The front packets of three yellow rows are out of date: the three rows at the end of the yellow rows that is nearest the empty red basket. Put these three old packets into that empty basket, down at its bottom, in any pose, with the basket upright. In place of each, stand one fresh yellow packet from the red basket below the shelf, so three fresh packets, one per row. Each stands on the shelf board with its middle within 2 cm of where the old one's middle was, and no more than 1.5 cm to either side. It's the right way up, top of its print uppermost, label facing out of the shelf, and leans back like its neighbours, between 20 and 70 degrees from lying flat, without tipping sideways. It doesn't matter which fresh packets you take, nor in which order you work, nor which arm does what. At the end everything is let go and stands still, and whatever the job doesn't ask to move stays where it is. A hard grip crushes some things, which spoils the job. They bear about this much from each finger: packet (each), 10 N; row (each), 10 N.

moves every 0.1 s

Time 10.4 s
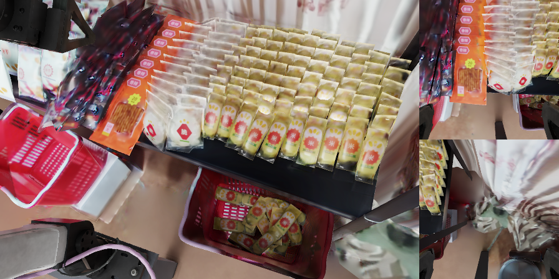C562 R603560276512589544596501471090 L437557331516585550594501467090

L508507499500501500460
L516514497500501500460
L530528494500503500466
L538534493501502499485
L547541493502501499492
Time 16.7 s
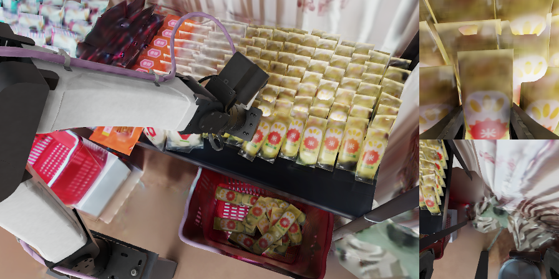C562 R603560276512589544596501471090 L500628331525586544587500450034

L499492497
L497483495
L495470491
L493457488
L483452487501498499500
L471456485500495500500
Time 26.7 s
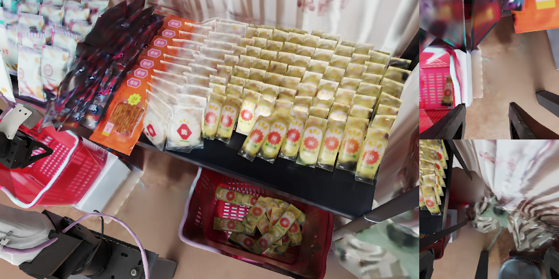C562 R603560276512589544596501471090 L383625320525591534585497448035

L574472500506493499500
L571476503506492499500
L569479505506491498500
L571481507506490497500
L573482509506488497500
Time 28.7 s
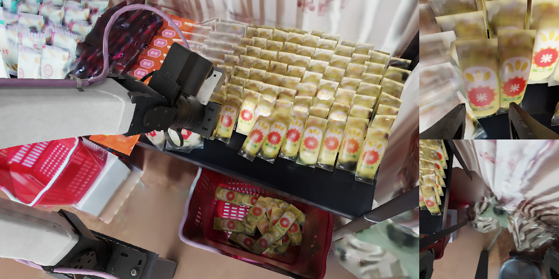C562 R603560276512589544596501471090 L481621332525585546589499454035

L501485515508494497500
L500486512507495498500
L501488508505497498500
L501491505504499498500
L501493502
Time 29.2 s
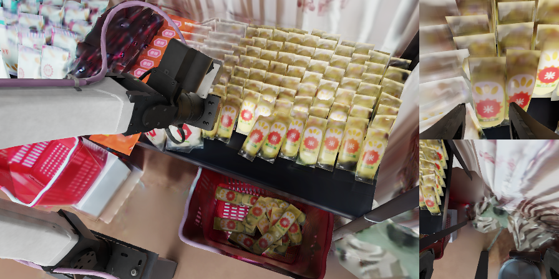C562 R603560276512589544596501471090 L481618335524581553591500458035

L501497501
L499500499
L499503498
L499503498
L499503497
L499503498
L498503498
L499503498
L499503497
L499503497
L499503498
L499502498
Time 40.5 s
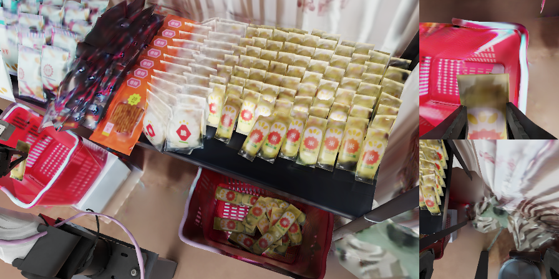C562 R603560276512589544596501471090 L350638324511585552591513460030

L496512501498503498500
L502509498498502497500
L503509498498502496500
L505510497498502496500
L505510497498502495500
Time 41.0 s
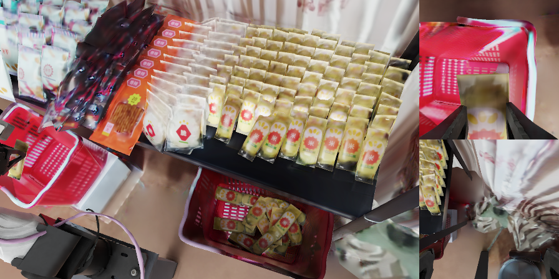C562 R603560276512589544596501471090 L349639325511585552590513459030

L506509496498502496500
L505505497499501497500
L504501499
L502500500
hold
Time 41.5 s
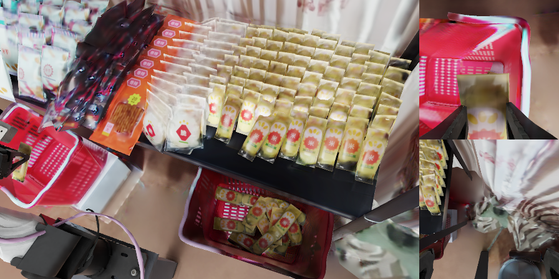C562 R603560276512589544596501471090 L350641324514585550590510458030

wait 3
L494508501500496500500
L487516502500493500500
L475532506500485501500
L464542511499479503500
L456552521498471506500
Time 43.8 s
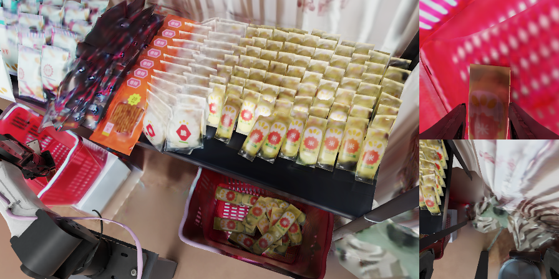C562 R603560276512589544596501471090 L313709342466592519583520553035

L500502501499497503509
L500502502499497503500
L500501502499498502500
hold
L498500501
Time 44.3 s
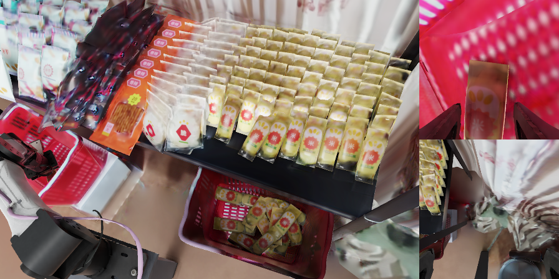C562 R603560276512589544596501471090 L314710342465592516581521554043

L496498501
L496497502
L496497502
L498498501
hold
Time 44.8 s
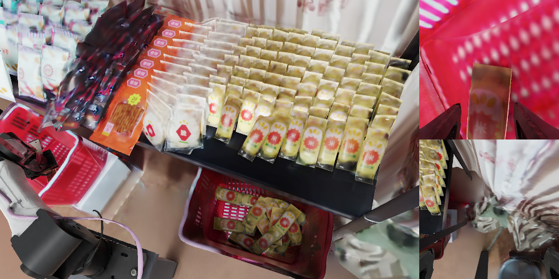C562 R603560276512589544596501471090 L313709342464592516581522555043

hold
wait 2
L500489499
L500479498
L501458496501502500500
L494432501503504502500
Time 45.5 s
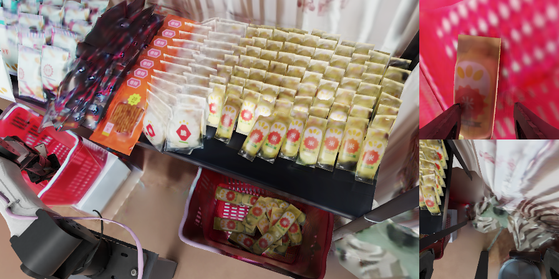C562 R603560276512589544596501471090 L318711338468594513582520554043

L486407505507507505500
L482396508509509506500
L492398501510512504500
L506406495509514502500
L524413489508517499500
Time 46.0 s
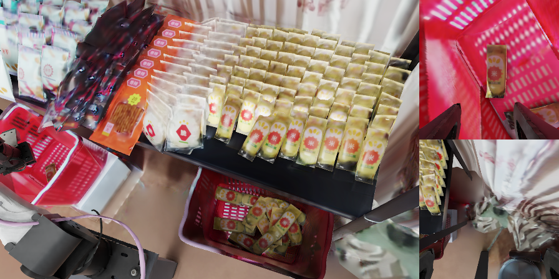C562 R603560276512589544596501471090 L319678336468592521586519548043

L534416487507520498500
L543418489508521498500
L550420489508521498500
L557431490508521497500
L561442490507520497500
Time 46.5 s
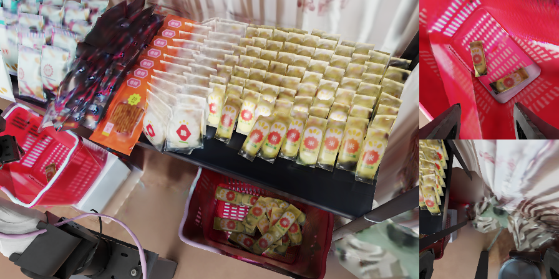C562 R603560276512589544596501471090 L337647328476591534595514529043

L567453492506519496500
L572459492505518496500
L577462495505518496500
L580463496505517497500
L581466496505516497500
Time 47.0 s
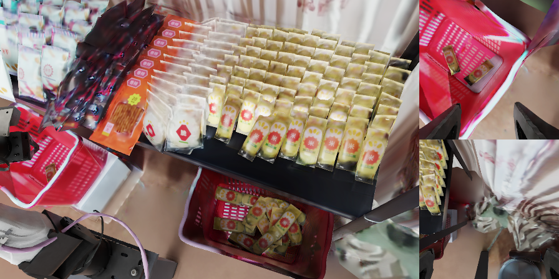C562 R603560276512589544596501471090 L364632324486590542599511511043

L583469494505515496500
L583472494505514495500
L584475492504513494500
L584478492503511494500
L584481491502510493500
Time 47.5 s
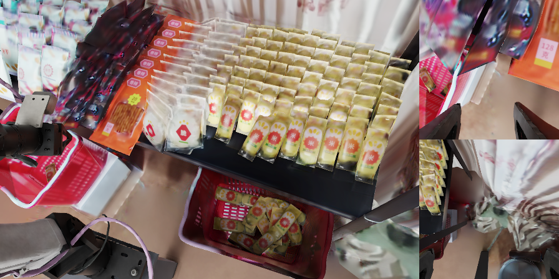C562 R603560276512589544596501471090 L392621324495587550599511492043

L583484490501509493500
L581487488499507494500
L582490489499506495500
L581492490498505495500
L579495492498504495500
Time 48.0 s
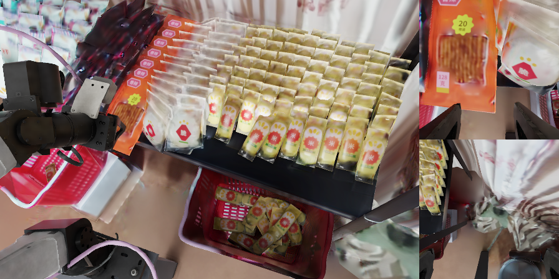C562 R603560276512589544596501471090 L433613324513584552594506467043

L575495496499503496500
L575493505501502496500
L576489515505502496500
L578491523507503494500
L579493525508504493500
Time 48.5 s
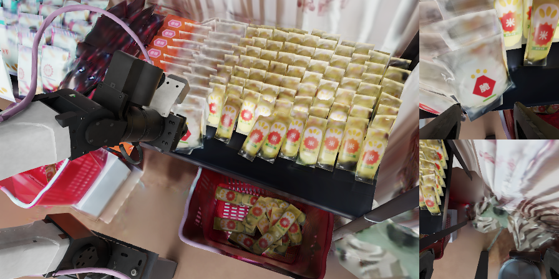C562 R603560276512589544596501471090 L467616323522587545587503451043

L570499526508503493500
L564502526508503493500
L547504524507501493500
L536504522507501494500
L521497516506500495500
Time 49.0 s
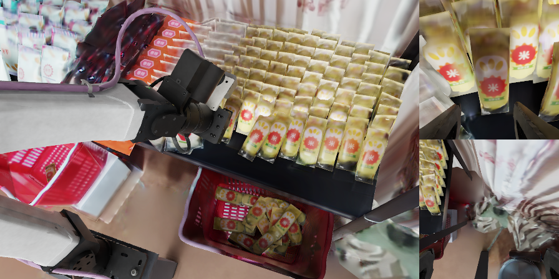C562 R603560276512589544596501471090 L487622329528585545584501446043

L513491512506499496500
L509487509505499496500
L507488507504499497500
L505490505503499498500
L504491504503500498500
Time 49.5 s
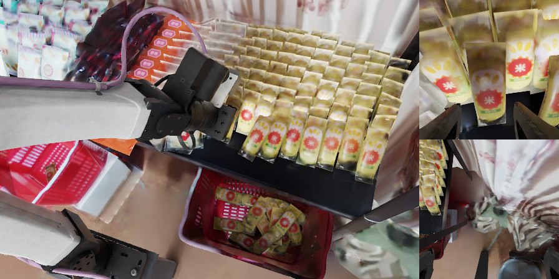C562 R603560276512589544596501471090 L489621331529583548585500447043

L503493503503500498500
L502494503
L501495502
L501496501
L500496500
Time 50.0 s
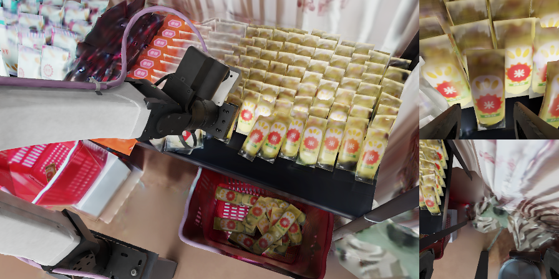C562 R603560276512589544596501471090 L489621332530582549585500447043

L500497500
L500498500
hold
L499501499
L499501499
L499502499
L499501499
L499501499
L499502499
L499501499
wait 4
L501503501499498501500
L502505503499497501500
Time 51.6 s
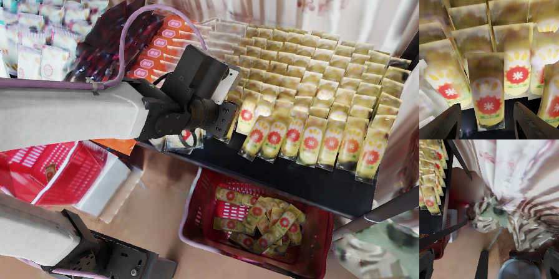C562 R603560276512589544596501471090 L490620332531581550585500447043

L503506504499496501500
L504509506499495500500
L505510507499495500500
L505510508500496500500
L506508509500497500500
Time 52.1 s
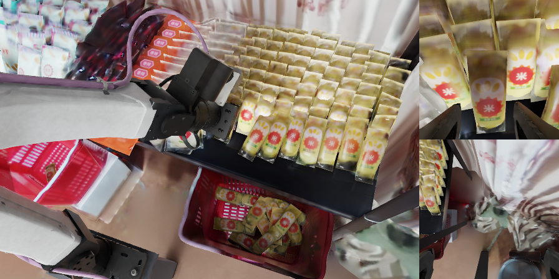C562 R603560276512589544596501471090 L490622333528582550587501450043

L507508510
L507508510
L506509510
L506509510
L505507510
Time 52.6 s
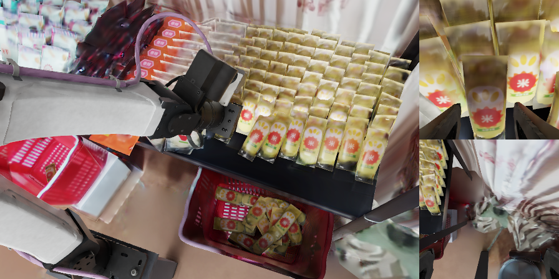C562 R603560276512589544596501471090 L491625334528582550587501450043

L505508510
L505508510
L505507509
L504506508
L503504507
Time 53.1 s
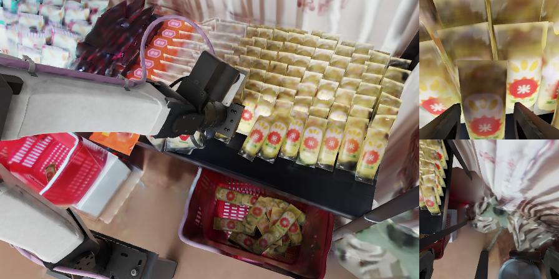C562 R603560276512589544596501471090 L492626335528582550587501450043

L503503506501498499488
L502504506500498500488
L502504505500498500493
L501504504
L500502503
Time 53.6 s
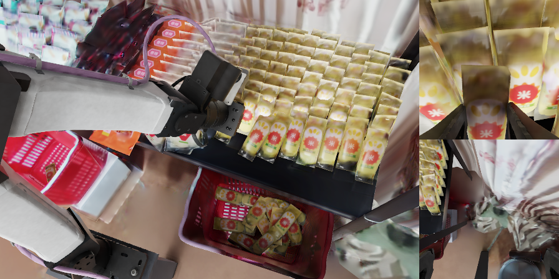C562 R603560276512589544596501471090 L493627336528581551587501451032

L500502502
L500501502
L500500500
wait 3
L500500500500500500505
L500500500500500500505
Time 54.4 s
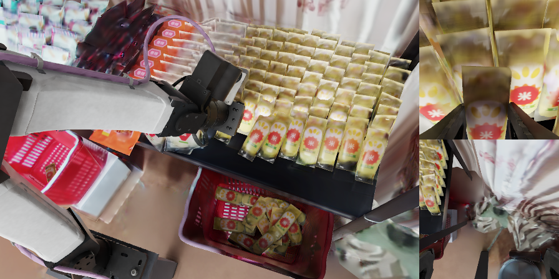C562 R603560276512589544596501471090 L493627336528581551587500451034

hold
hold
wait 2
L500499499500501500494
L500499499500501500494
hold
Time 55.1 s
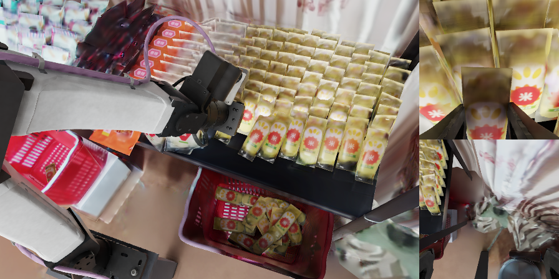C562 R603560276512589544596501471090 L493627336528581551588501452033

hold
hold
hold
hold
hold
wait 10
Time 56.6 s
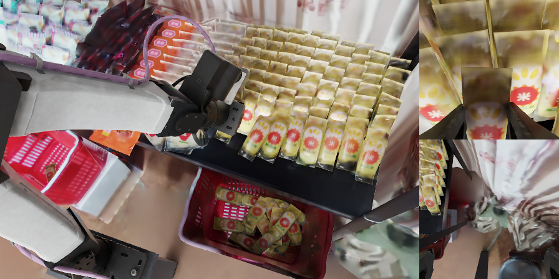C562 R603560276512589544596501471090 L493626336528581551587500451033

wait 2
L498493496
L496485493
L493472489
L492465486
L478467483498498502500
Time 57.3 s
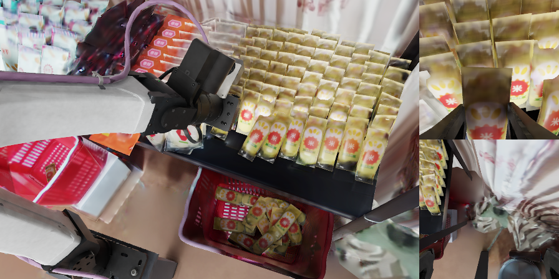C562 R603560276512589544596501471090 L491616334530580552587500451033

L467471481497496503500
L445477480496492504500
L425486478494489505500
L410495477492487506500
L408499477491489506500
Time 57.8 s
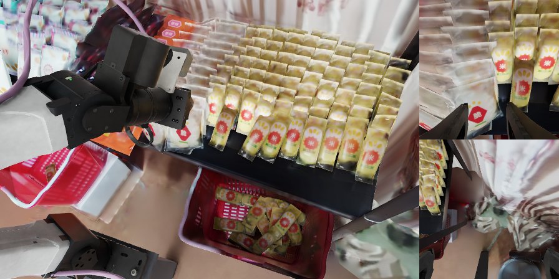C562 R603560276512589544596501471090 L467603329523579557593499464031

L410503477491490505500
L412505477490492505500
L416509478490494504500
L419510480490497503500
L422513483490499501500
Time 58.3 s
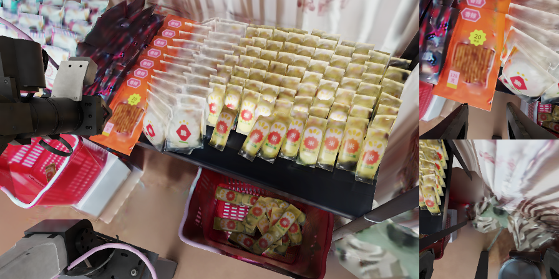C562 R603560276512589544596501471090 L426601324505583556599502488031

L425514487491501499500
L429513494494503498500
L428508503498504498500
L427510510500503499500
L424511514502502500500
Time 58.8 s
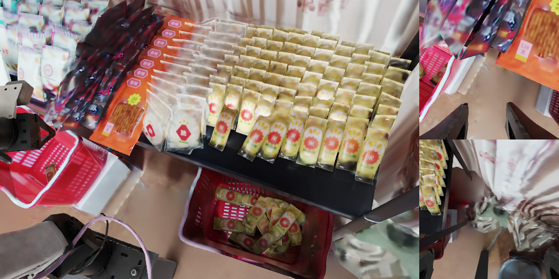C562 R603560276512589544596501471090 L391608320501589546600498501031

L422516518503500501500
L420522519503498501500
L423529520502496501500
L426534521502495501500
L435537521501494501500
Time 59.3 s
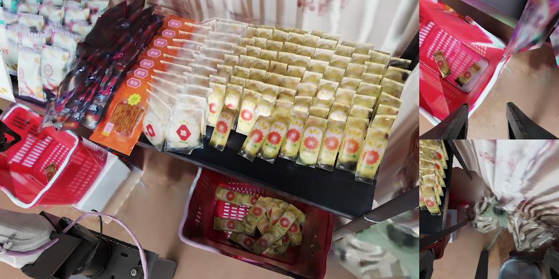C562 R603560276512589544596501471090 L363618324498590545600498508031

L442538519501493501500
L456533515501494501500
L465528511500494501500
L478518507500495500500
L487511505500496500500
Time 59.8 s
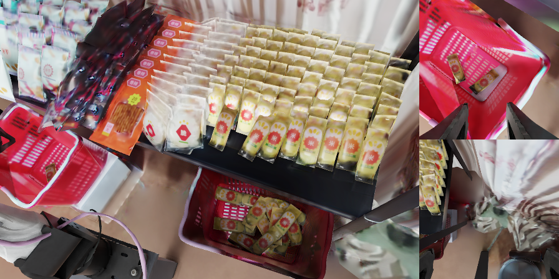C562 R603560276512589544596501471090 L346630329493589545599500513031

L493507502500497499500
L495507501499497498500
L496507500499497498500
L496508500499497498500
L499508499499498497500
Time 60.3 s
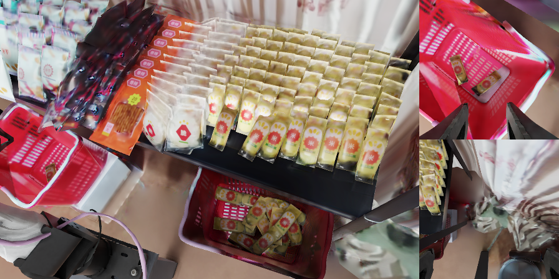C562 R603560276512589544596501471090 L345630330493589545599501515031

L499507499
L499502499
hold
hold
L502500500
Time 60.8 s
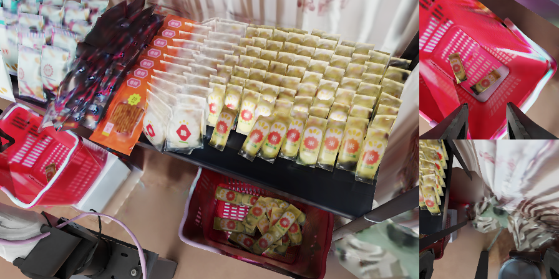C562 R603560276512589544596501471090 L344632330493589544599500516031

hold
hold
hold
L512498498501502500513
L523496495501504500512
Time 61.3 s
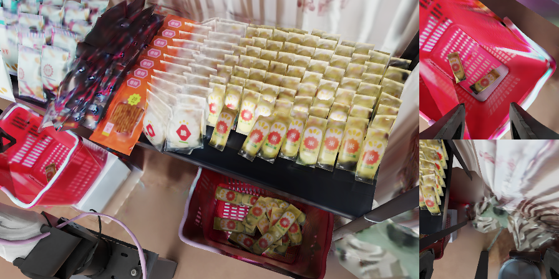C562 R603560276512589544596501471090 L346632329494590543599499516040

L544492489501507500507
L559484488502510502500
L572476491504512504500
L578474495506514504500
L583475496506515503500
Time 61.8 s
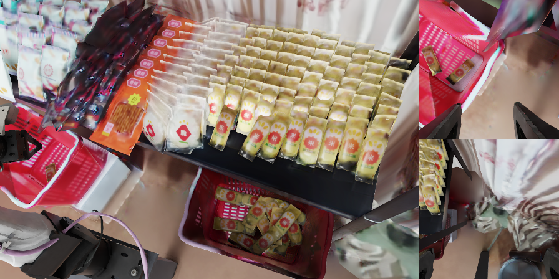C562 R603560276512589544596501471090 L371627322499590544600498506043

L585477496505514502500
L587479497504513501500
L587482496503511499500
L584486494501509499500
L580490493500506498500
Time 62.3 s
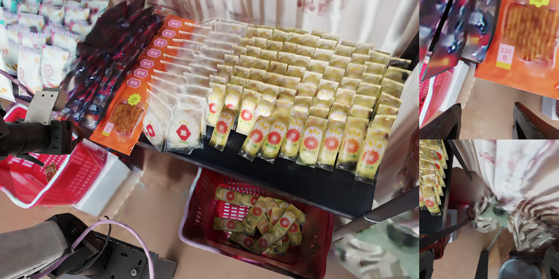C562 R603560276512589544596501471090 L406617324507586550598502483043

L580493493499505498500
L579495493498504499500
L579497494498504499500
L577498496499503500500
L574499501500502500500
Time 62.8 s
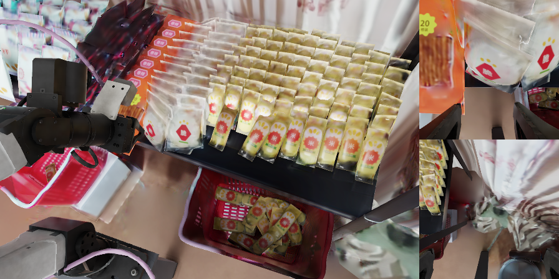C562 R603560276512589544596501471090 L444614321519587545592499461043

L574497508503502500500
L576495518506502499500
L579496522508503498500
L572501524509502497500
L565505524509502496500
